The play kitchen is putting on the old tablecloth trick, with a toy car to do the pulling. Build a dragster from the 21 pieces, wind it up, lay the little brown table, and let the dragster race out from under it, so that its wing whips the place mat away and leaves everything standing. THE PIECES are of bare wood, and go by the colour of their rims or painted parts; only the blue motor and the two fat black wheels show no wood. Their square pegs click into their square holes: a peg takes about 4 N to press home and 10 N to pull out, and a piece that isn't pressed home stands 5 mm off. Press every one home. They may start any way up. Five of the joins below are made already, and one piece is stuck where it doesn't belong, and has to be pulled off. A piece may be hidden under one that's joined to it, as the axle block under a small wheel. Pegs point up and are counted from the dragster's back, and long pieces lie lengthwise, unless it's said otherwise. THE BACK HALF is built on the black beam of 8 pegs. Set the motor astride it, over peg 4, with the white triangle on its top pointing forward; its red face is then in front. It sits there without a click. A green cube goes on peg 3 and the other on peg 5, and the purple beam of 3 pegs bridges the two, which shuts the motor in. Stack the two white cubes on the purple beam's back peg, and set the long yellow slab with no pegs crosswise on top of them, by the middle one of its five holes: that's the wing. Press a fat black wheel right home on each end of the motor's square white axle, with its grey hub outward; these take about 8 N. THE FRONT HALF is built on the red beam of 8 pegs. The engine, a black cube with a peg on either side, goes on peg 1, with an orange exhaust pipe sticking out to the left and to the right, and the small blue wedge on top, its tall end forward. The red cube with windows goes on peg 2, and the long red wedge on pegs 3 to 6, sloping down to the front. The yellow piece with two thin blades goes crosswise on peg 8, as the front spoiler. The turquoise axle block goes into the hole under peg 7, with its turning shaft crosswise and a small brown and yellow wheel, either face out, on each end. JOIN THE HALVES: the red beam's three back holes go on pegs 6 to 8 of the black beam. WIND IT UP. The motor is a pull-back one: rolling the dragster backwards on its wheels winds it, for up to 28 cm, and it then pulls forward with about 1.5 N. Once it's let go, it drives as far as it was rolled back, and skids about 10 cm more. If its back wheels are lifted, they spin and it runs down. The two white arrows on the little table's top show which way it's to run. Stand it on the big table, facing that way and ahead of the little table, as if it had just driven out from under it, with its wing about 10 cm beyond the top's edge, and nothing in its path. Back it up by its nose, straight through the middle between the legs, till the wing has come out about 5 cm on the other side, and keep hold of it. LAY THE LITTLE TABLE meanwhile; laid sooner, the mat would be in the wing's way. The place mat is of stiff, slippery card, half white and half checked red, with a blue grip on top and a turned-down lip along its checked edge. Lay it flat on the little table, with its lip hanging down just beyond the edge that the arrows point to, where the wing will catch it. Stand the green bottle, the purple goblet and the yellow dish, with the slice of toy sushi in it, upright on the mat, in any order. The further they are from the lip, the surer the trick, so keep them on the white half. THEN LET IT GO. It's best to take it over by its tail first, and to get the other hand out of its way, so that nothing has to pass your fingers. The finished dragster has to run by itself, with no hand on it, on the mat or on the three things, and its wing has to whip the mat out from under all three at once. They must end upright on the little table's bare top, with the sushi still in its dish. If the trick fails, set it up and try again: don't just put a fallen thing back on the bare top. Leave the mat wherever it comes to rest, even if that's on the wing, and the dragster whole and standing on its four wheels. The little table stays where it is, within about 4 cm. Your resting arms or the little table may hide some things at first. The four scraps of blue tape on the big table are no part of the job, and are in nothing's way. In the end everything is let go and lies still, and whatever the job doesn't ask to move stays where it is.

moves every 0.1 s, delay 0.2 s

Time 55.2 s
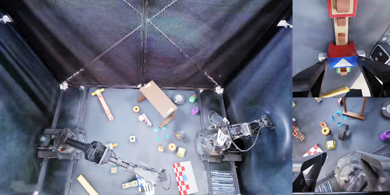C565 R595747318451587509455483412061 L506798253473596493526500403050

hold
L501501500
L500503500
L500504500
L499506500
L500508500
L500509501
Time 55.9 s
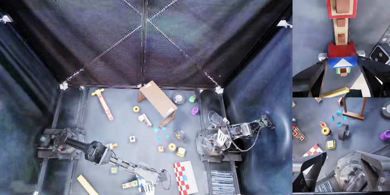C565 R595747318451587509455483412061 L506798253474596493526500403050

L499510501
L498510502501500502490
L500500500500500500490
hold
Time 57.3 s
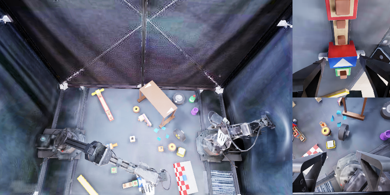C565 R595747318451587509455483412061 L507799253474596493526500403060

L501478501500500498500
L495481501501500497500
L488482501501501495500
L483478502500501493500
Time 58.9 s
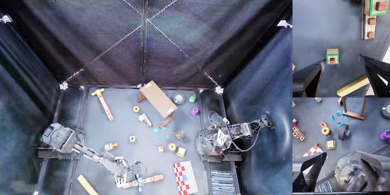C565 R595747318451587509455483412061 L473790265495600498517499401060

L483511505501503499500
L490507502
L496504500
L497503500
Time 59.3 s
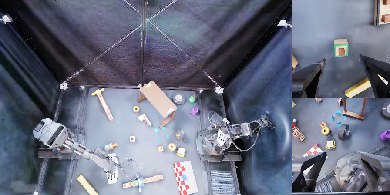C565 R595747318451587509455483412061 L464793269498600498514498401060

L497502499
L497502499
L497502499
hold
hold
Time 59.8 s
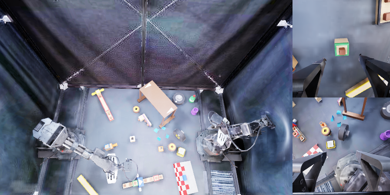C565 R595747318451587509455483412061 L463794269498600498513499401060

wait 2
L500503500
L500506500
L500513500
L500519500
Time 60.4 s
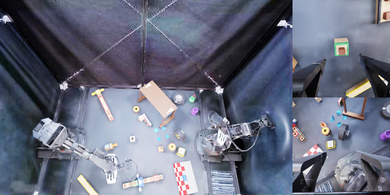C565 R595747318451587509455483412061 L463794269499600498513498401060

L500525500
L499528501500501500500
L499524501
L499520501
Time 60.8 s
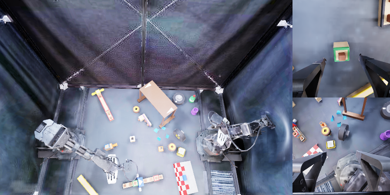C565 R595747318451587509455483412061 L464799269500600498512498401060

L498513501
L498509501
L499506500
L499505501
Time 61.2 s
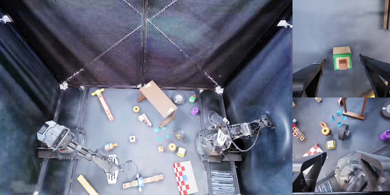C565 R595747318451587509455483412061 L464804269500600497512497401060

L499504501
L499504501
L499503500501499501460
L499502500501499501460
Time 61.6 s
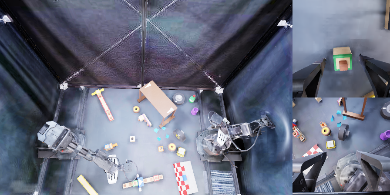C565 R595747318451587509455483412061 L463805269500600498512498401060

L500500500500500501471
L501499500500500500488
L500500499500500500488
L501500500500500500488
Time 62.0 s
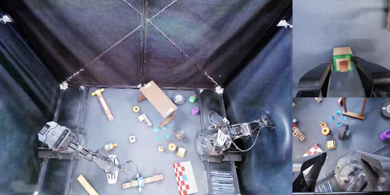C565 R595747318451587509455483412061 L463806269499600498512498401031

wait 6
L500496500
L500492500
L505482498
L510472495
L525465490499499498490
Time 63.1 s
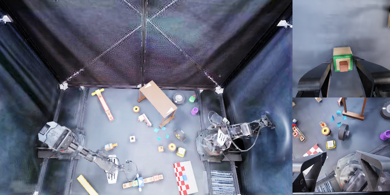C565 R595747318451587509455483412061 L463805269497600499512500401031

L537463486499498498490
L547466484499496498490
L551471484500496499490
L554476486500495499490
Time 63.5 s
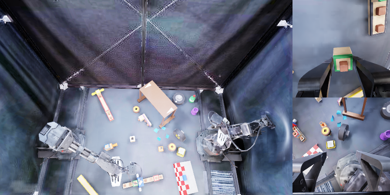C565 R595747318451587509455483412061 L471795265498600499512499401031

L553479487500495499490
L552485489500495499490
L552488490499495499490
L550496492499495499490
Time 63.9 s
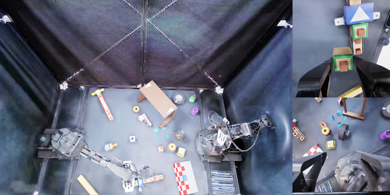C565 R595747318451587509455483412061 L489788259498600499516499401031

L549500494500494498490
L543506497500494498490
L538510498500495498490
L526512500499496498490
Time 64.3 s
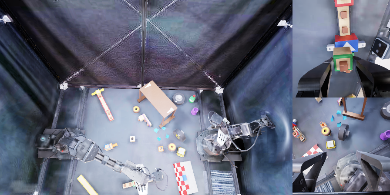C565 R595747318451587509455483412061 L505790255497600499521499402031

L515513502499497498490
L508509502
L505511502
L503511503
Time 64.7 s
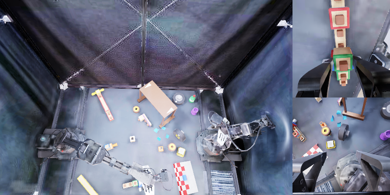C565 R595747318451587509455483412061 L512794254498600498524499403031

L499508502
L500497503
L500494502
L500494502
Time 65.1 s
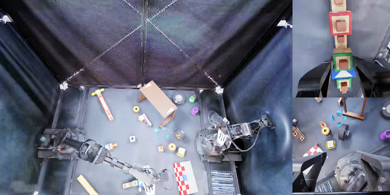C565 R595747318451587509455483412061 L513799254498600498525499403031

L500493502
L500493501
L501492500
L502492500
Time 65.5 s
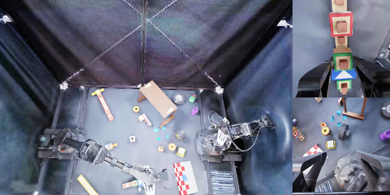C565 R595747318451587509455483412061 L513799255498600498526499403031

L502492500
L501494499
L501495499
L501498500
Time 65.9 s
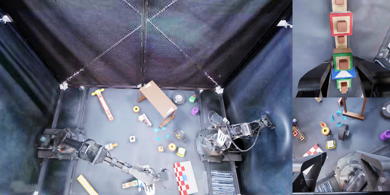C565 R595747318451587509455483412061 L513798255498600498526499403031

hold
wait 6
L500500499501501499490
L500500500502500497490
L499500500502500495490
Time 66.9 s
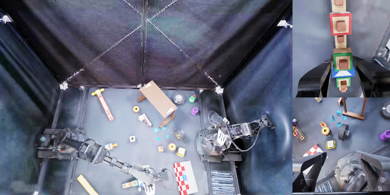C565 R595747318451587509455483412061 L513797255499600498526498403031

L499499499502500494490
L498498497503501493490
L496500496503501493490
L497499496503501492490
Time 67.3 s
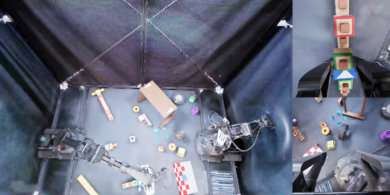C565 R595747318451587509455483412061 L514797256505600500527499404031

L497499497502501494490
L498500497502501495490
L498501498502501497490
L498501498
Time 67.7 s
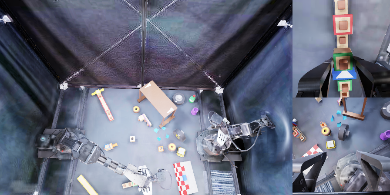C565 R595747318451587509455483412061 L513797255513599503527499404031

L498500498
L498501497
L498501497
L498501497
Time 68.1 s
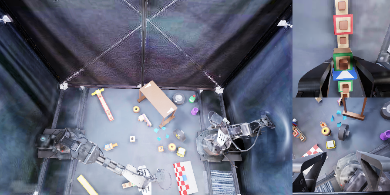C565 R595747318451587509455483412061 L513797256515599504527500404031

hold
hold
hold
hold
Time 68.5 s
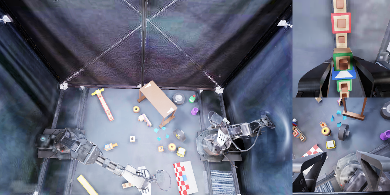C565 R595747318451587509455483412061 L513797255515599504526500403031

L500504500
L500505499499500499490
L499505499
L499503500
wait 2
L500500500
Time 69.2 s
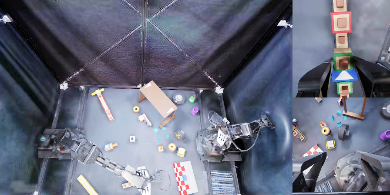C565 R595747318451587509455483412061 L512799255516599504526500403031

L500501499
L500503500
L500504500
L500503500
L500503500
L499503500
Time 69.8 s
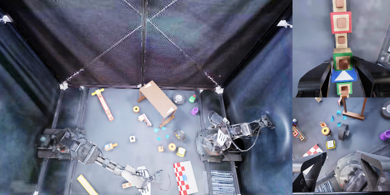C565 R595747318451587509455483412061 L512799255516599504526499403031

L499503500
L499502500
L499503500
L499503500
L499502500
L499502500
L499502500
L499502500
L499502500
L499502500
L499502500
L500502500
L500502500
hold
L499501500
L498501499
L497502500
L497502499
L496502499
L496501499
L496502498
hold
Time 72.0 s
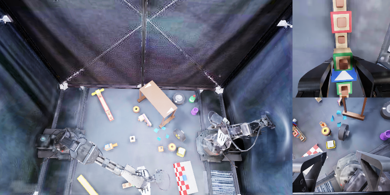C565 R595747318451587509455483412061 L511800254516599503526499403031

L501499501
L502500502
L502501501
L502501501
L503500501
L503500501
L503500501
L503499501
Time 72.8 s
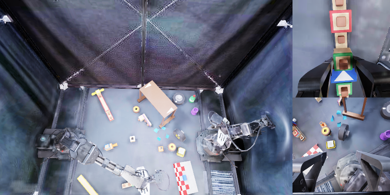C565 R595747318451587509455483412061 L511800254515599504526499403031

L503498501
L503498501
L502499501
L502499501
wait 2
L500501500
L500503500
L499506501
L497508501500500501490
L495511502501499503490
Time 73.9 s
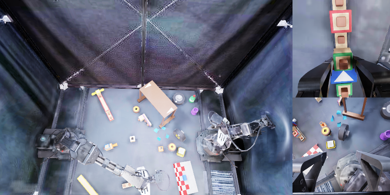C565 R595747318451587509455483412061 L512800254516599503526499403031

L494513503501499504490
L492515503501499504490
L492515503501499504490
L491515504502499504490
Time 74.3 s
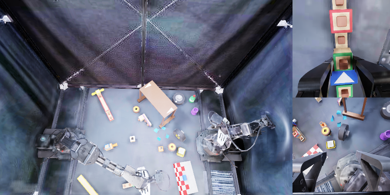C565 R595747318451587509455483412061 L512801254516599503526499403031

L500500500500500500490
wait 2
L499502501
L499502500500500500528
L499501500500500500528
L499500501500500500520
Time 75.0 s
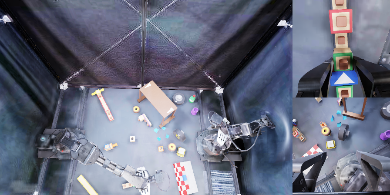C565 R595747318451587509455483412061 L512802254516599503526499403034

L498501501
L498501501
L498501501
hold
